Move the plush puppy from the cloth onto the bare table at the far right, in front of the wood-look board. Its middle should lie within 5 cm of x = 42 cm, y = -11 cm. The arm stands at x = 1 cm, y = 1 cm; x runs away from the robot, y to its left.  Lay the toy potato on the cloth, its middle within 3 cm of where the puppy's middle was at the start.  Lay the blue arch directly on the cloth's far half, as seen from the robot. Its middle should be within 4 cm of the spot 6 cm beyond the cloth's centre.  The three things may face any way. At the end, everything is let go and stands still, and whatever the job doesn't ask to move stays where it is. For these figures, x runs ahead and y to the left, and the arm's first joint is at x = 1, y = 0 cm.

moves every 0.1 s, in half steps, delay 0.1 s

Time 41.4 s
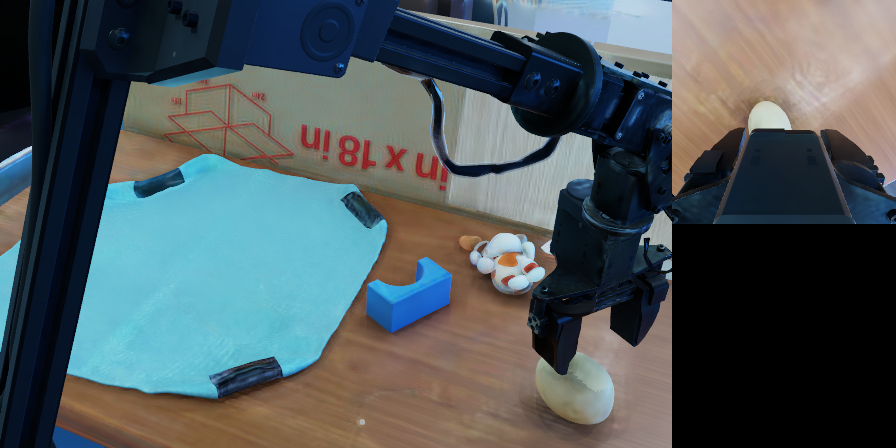C535 R539597352502600502410502456055

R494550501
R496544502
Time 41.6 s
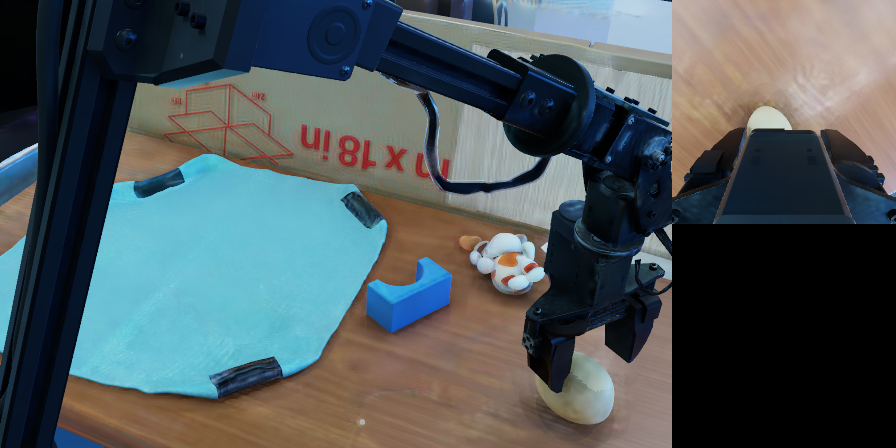C535 R539602352502600502410503456055

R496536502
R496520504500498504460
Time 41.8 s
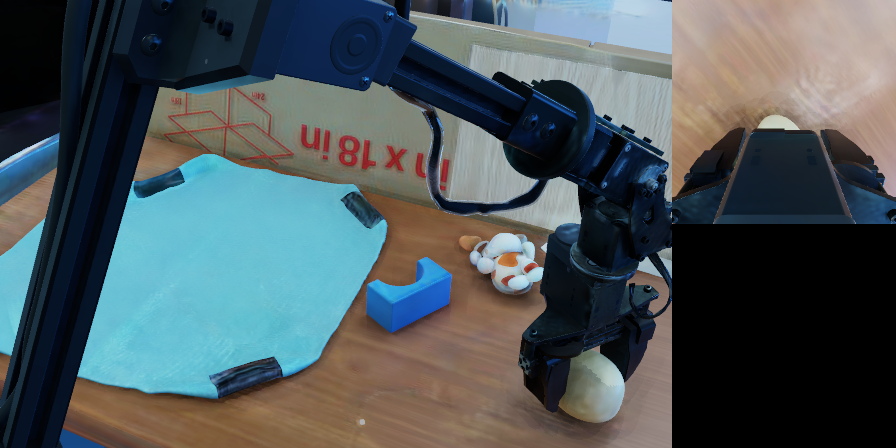C535 R539605352502600502410502456055

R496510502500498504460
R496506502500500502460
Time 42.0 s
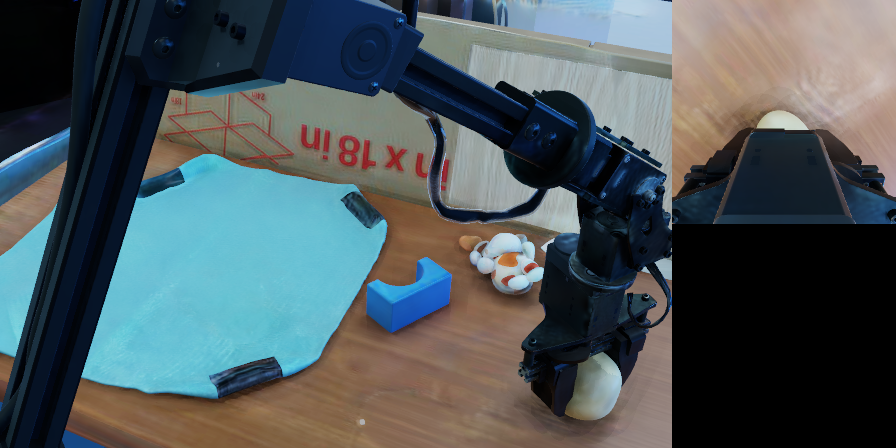C535 R539605352501600501410502456039

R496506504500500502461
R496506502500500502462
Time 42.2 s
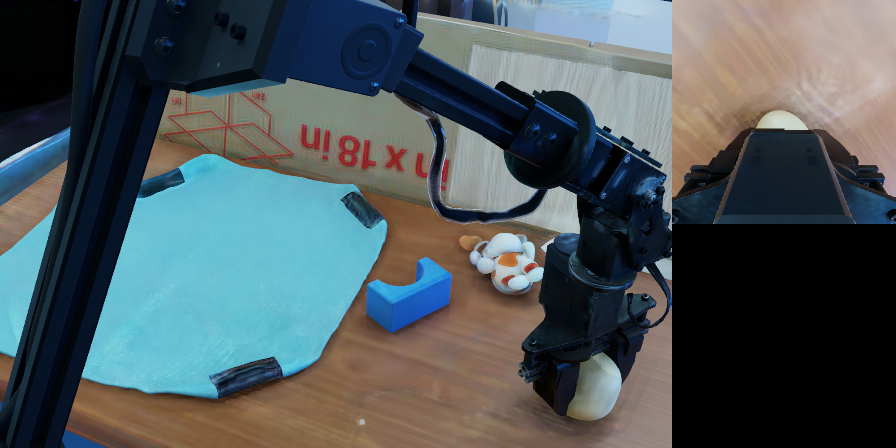C535 R539605352501600501410502455039

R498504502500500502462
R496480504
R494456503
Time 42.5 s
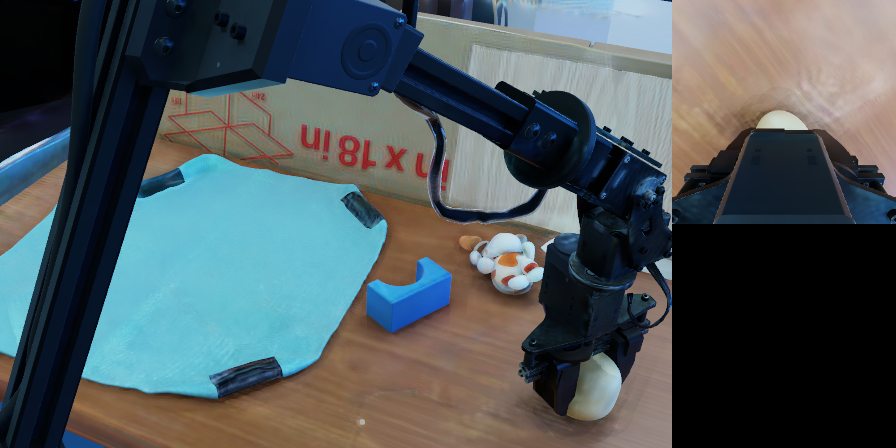C535 R539605352501600501410501455039

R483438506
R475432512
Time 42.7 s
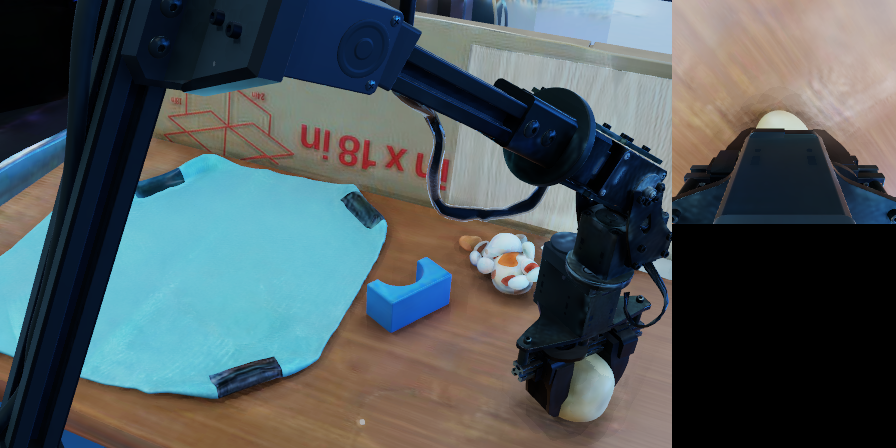C535 R537602351498600499411498455039

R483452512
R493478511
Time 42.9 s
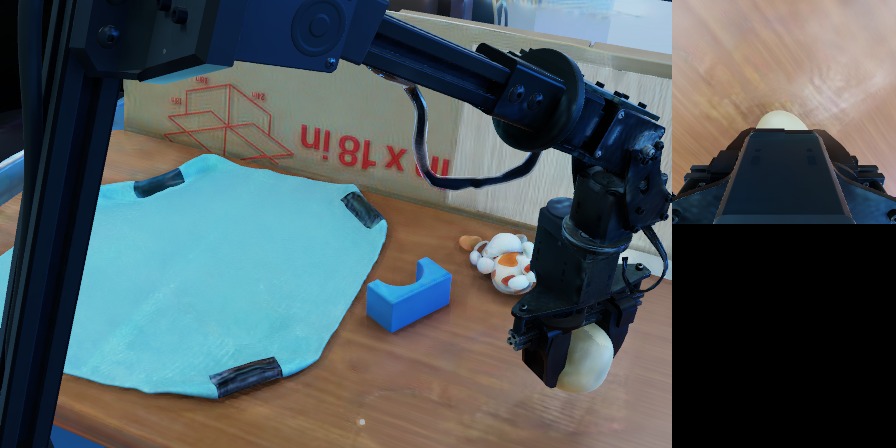C535 R535596352500600500411500455039

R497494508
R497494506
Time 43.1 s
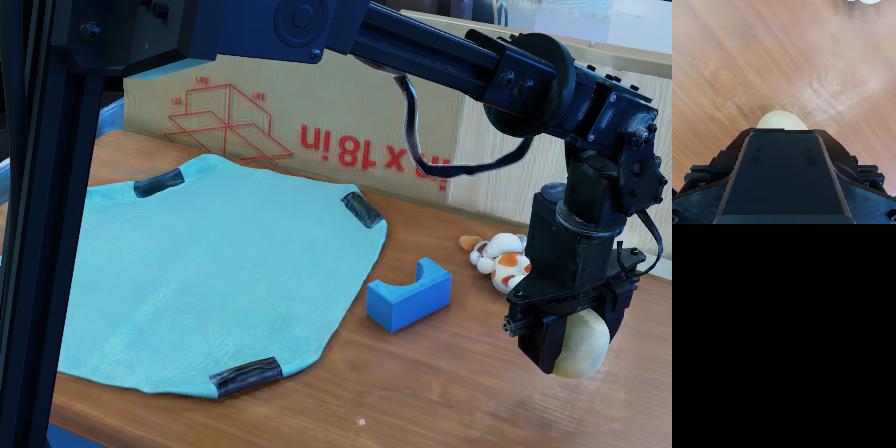C535 R535596352500600500411500455039

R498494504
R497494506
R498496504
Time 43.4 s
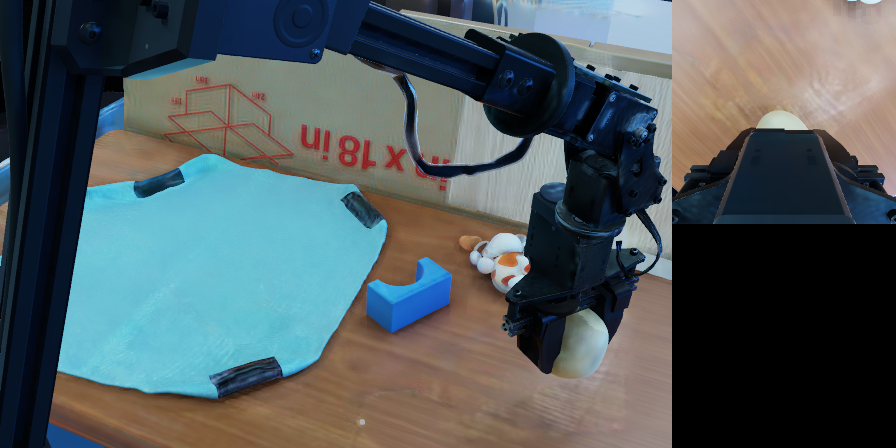C535 R535596352499600500411500455039

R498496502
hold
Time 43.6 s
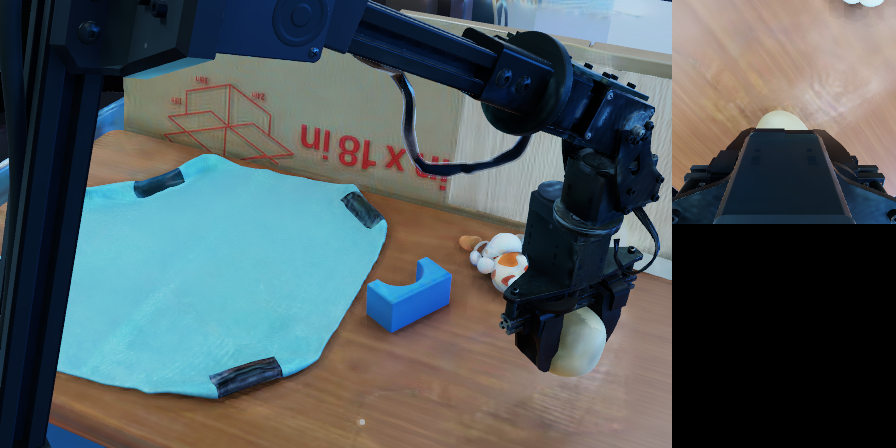C535 R535596353500600500411500455039

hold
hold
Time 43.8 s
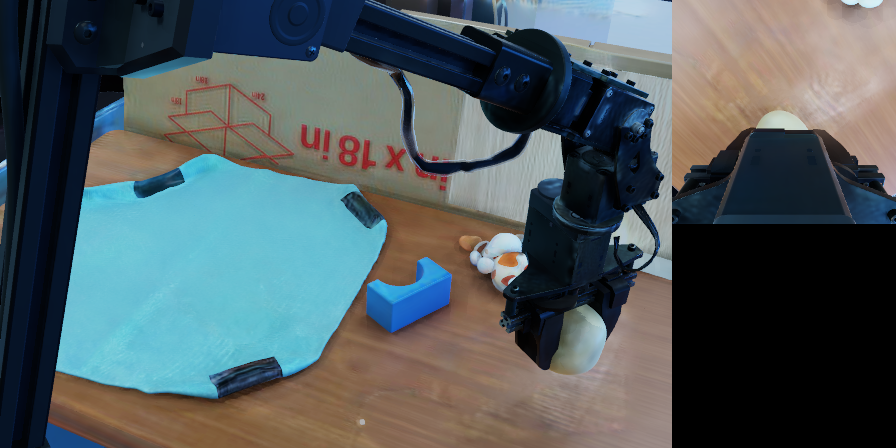C535 R535596353500600500411500455039

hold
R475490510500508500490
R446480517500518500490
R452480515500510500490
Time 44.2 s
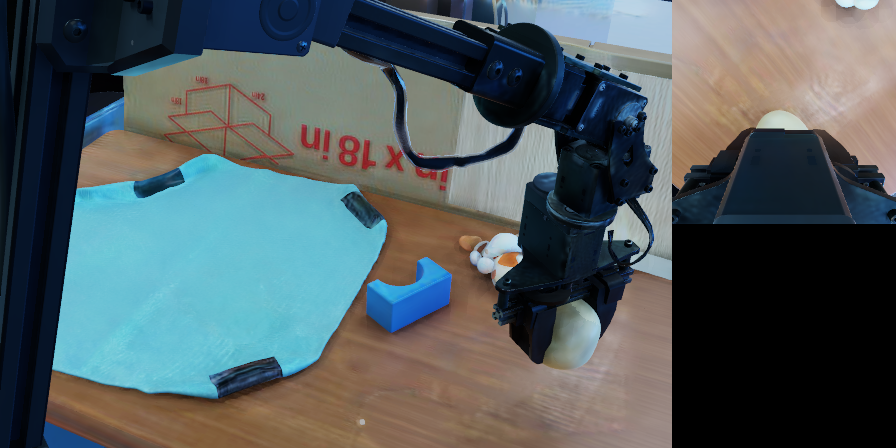C535 R531594354500600501407500463039

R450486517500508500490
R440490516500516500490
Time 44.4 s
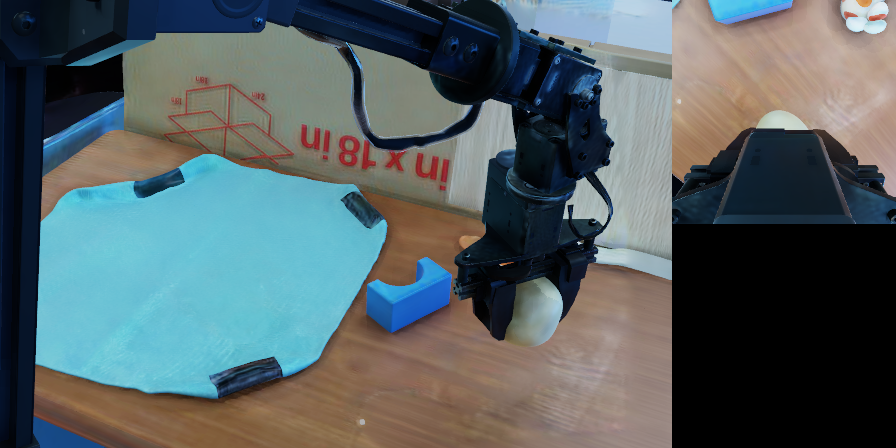C535 R527592356500600501406500466039

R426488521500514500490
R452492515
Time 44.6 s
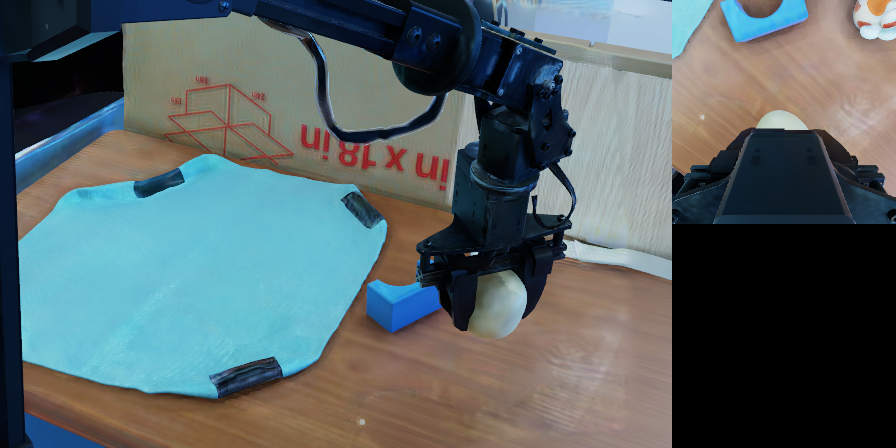C535 R519591358499600500404499473039

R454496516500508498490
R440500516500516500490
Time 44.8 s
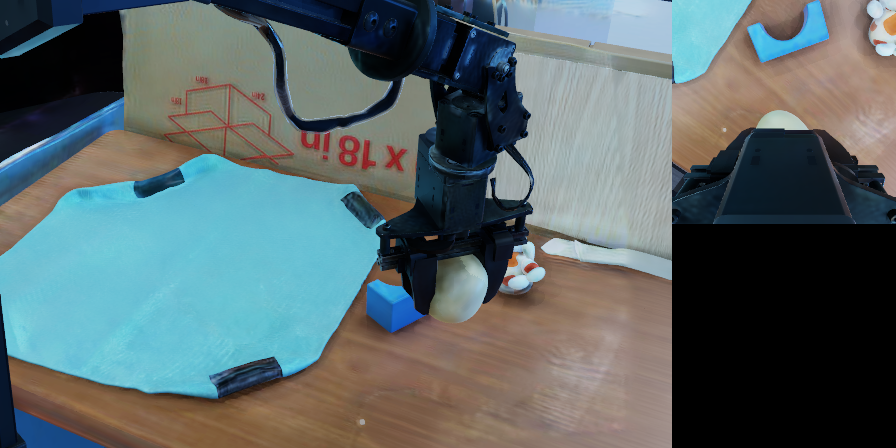C535 R516590359499600500403499477039

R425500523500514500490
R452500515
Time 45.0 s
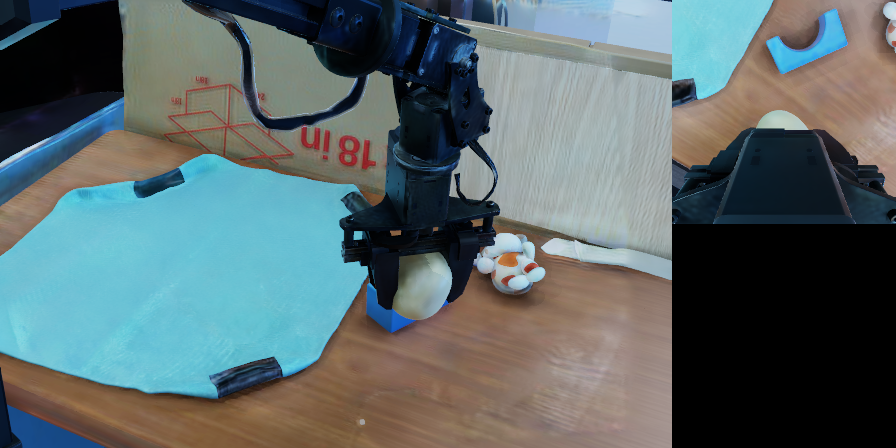C535 R508590361498600499401498484039

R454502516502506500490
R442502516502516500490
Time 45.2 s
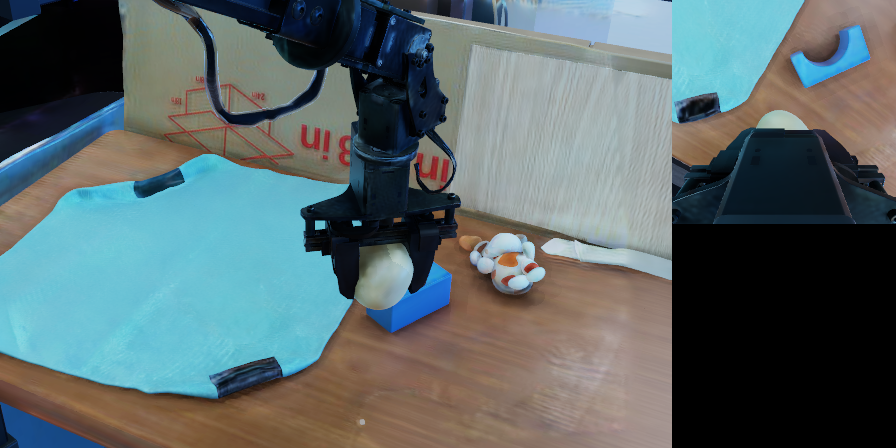C535 R504590362499600499401498487039

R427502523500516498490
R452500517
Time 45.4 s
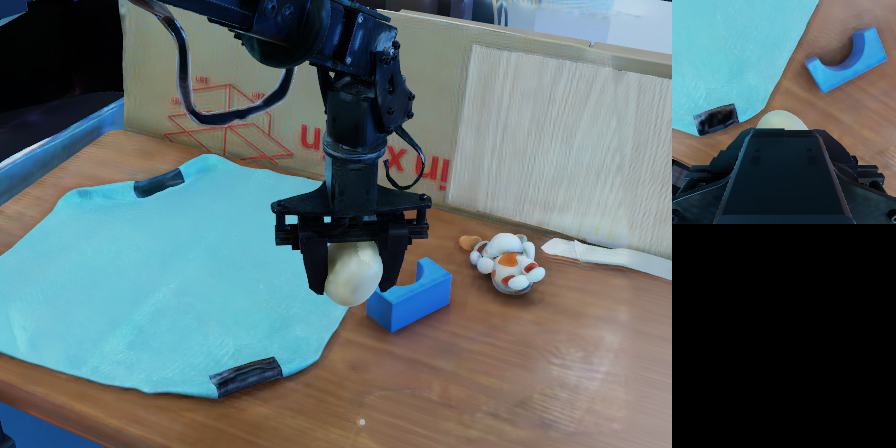C535 R497590364499600499400499495039

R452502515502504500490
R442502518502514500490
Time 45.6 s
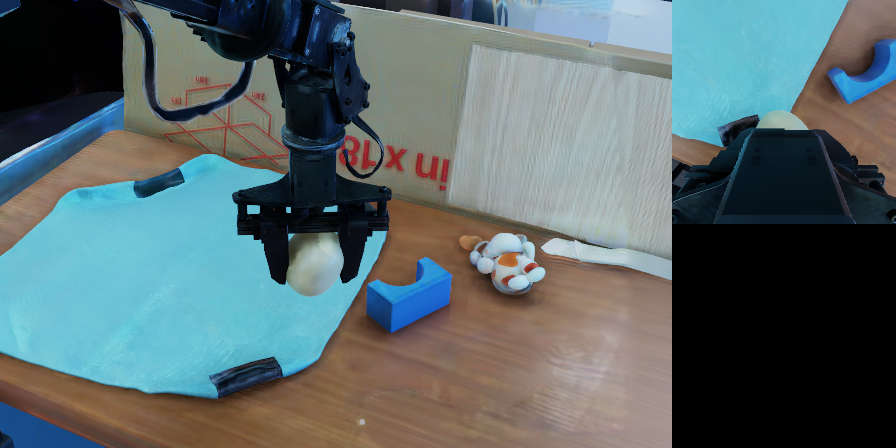C535 R494590365499600499400499497039

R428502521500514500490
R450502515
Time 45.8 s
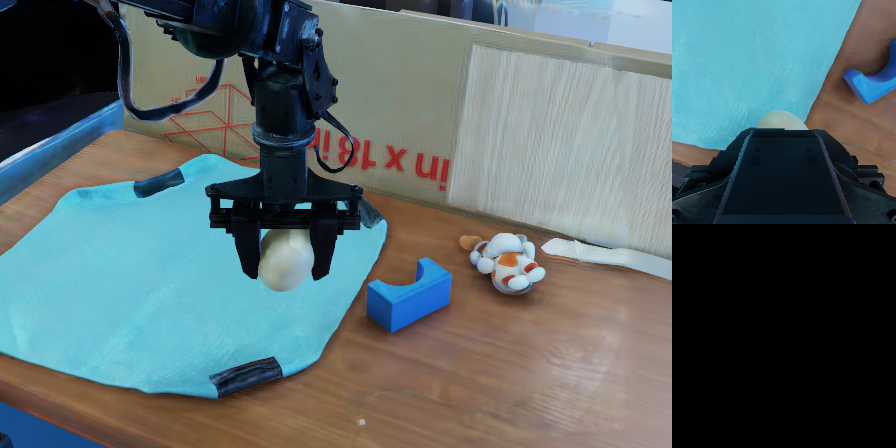C535 R487590367499600499400499505039

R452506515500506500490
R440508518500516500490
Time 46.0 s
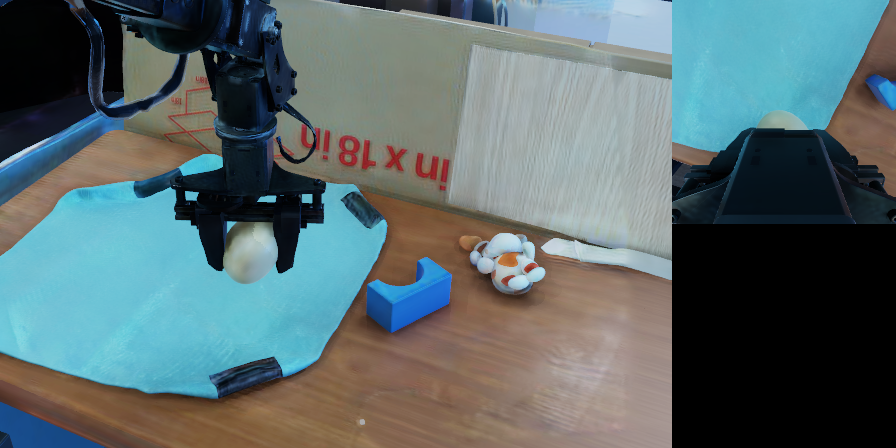C535 R483590368499600499400499508039

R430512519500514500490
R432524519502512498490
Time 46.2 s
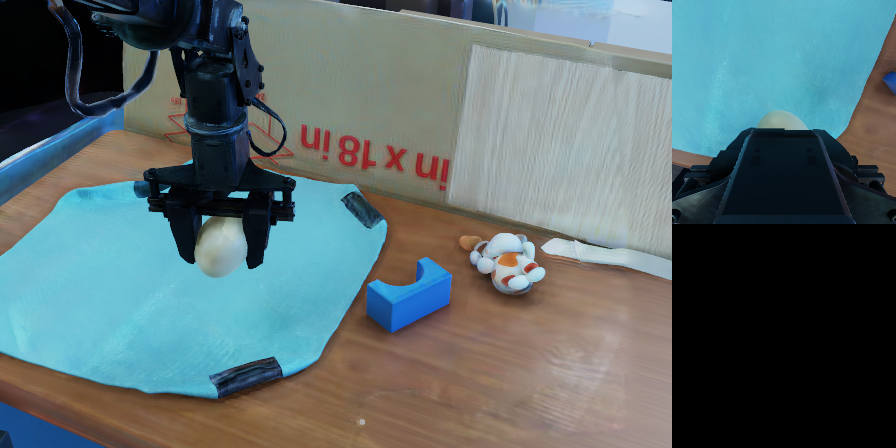C535 R476590371499600500401499515039

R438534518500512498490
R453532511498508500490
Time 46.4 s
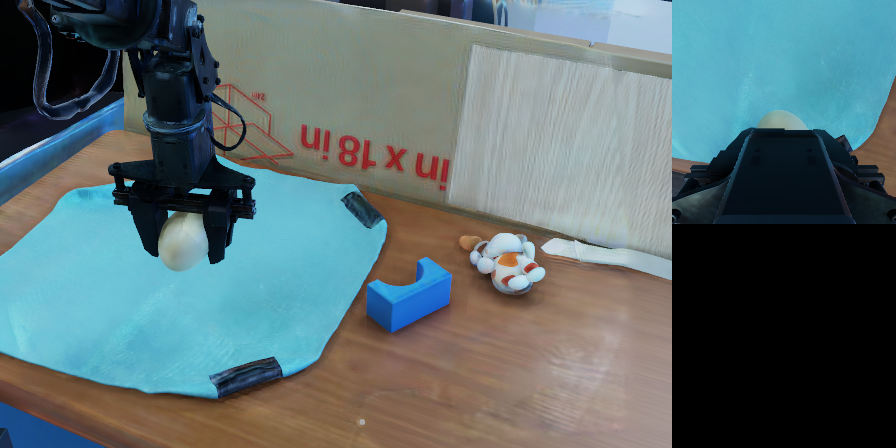C535 R470592373499600502402499521039

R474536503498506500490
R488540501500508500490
